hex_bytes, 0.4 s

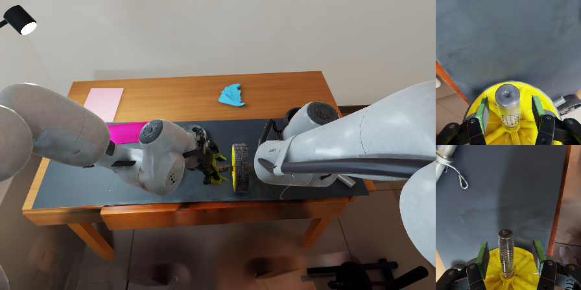R 173 754 517, -12 96 26, 5 27 -96, 64. L 8 788 529, 49 84 24, -2 -27 96, 63. Camera 859, -1 78 63, 100 1 0

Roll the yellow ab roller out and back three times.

7B37F48968167E780845E8367FD7DC7F7935804497
